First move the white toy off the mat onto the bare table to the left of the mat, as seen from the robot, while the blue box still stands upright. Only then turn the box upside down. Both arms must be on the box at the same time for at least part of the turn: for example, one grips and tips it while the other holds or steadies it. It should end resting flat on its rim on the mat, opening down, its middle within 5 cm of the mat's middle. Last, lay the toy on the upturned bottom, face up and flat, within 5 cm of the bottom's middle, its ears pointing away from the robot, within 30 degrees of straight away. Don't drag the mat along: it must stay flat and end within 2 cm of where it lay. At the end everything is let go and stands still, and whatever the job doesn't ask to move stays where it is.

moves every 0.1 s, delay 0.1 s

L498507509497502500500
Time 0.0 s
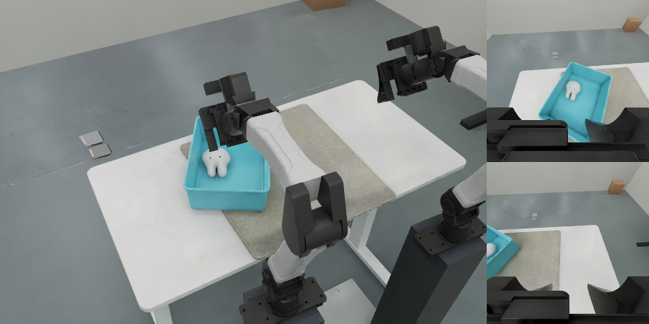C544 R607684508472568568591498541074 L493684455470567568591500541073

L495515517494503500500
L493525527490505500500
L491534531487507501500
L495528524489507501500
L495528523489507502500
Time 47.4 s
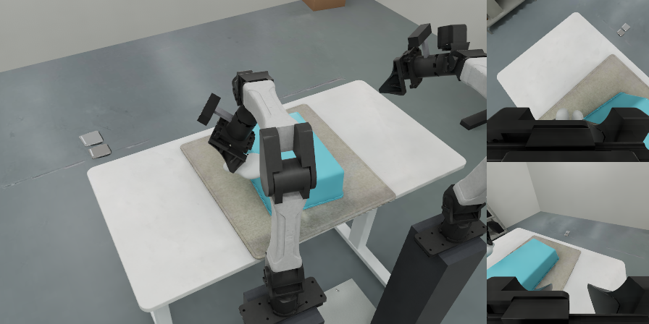C544 R604678515428543554560500580074 L499702456456589507524504597049

L529497536503520498490
L525497533503518498490
L528497536504519497490
L529497537503520497490
L526496533503518497490
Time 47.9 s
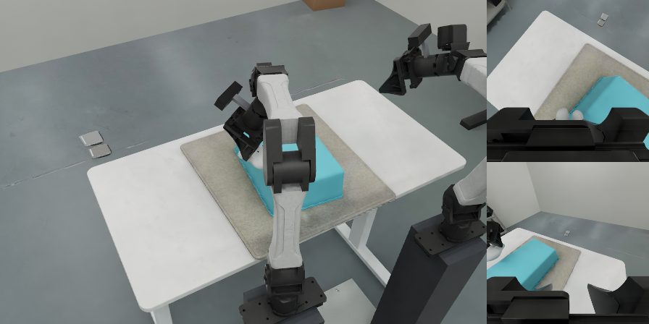C544 R604678515428543554560500580074 L509702467459590517545504589049

L530497536503520497490
L531498535503521497490
L527498531503518498490
L529499534503520498490
L531500535502522498490
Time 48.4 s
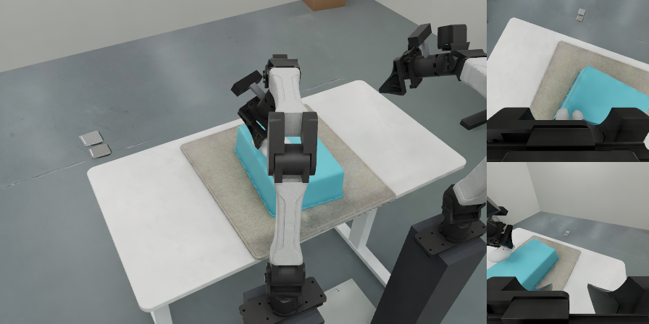C544 R604678515428543554560500580074 L518703478465590526565503576049

L525499531502519497490
L526503529502520497490
L523504525502519497490
L523505526502519497490
L520508523503514497490
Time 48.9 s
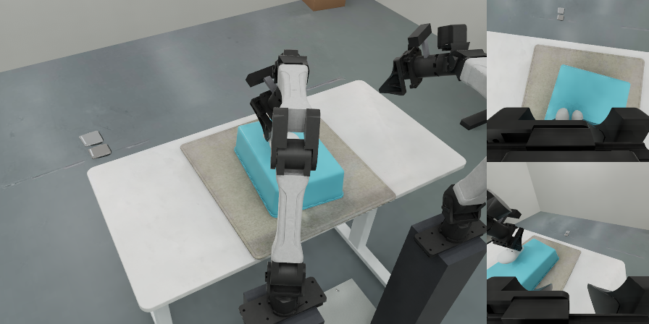C544 R604678515428543554560500580074 L526705487472590532580504560049

L516510518503509497490
L512510513503505498490
L509511510502503498490
L509514508501503498490
L509514507501503498490
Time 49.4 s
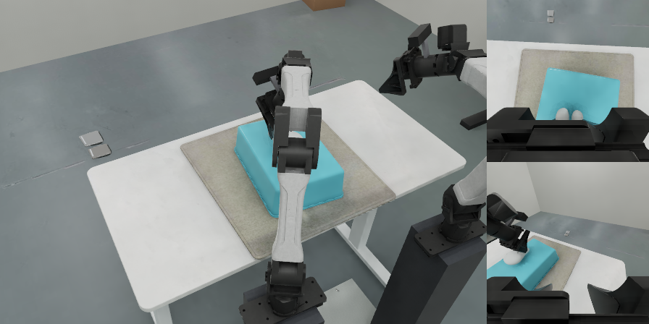C544 R604678515428543554560500580074 L529707491475590536585502553049

L509514507501502498490
L509513508
L508510507
L507508506
L507507505
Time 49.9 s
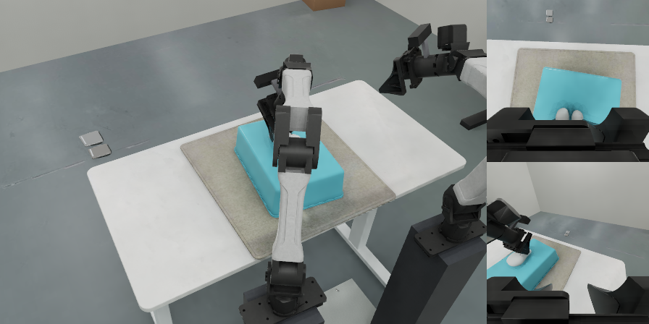C544 R604678515428543554560500580074 L530711492475590537585502553049

L506505504
L506505504
L506505504
L506505503
L505504502
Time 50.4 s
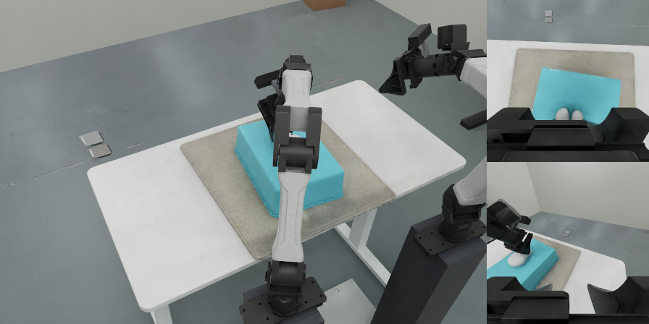C544 R604678515428543554560500580074 L530711493476590537585501552049

L503502501
L502501500
hold
hold
hold
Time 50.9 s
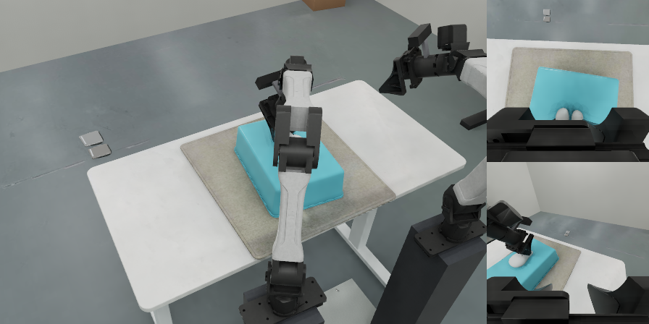C544 R604678515428543554560500580074 L532712494477590538586500552049

hold
L500500499499500500526
L500500499499500500526
L499499499499500500520
L499498499
L499484493
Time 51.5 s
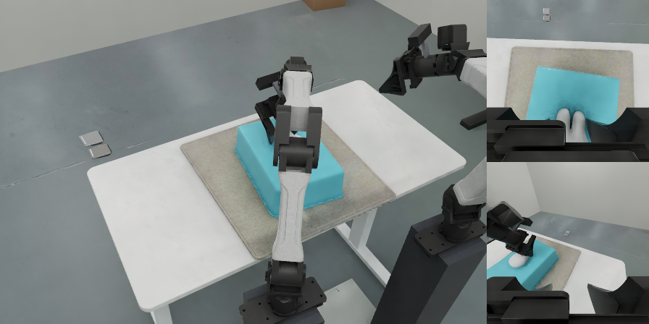C544 R604678515428543554560500580074 L532713494478590537586500551075

L499472487
L498453481505500503500
L497437476511500505500
L500424465516500508500
L501419457519499510500
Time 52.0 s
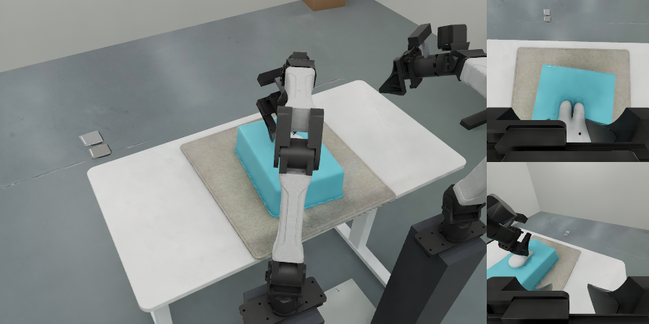C544 R604678515428543554560500580074 L533704489477589539586500550075

L498442467514498509500
L494469481508497506500
L490492493502496504500
L489503496499496504500
L490501497500497503500
